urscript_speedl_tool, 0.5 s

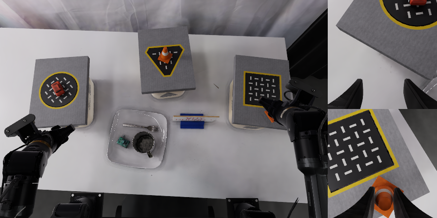R 366 626 180, 28 88 39, 84 -2 -55, 23. L -352 629 99, -27 87 41, 83 0 56, 48. Camera 859, -1 96 29, 100 1 0

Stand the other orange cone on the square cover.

speedl(in_tool([0.076, -0.061, 0.054, 0.11, 0.00, -0.18]), a=5) # right
rq_move(255) # right
speedl(in_tool([0.000, 0.000, 0.001, 0.00, 0.01, 0.00]), a=5) # left
rq_move(132) # left
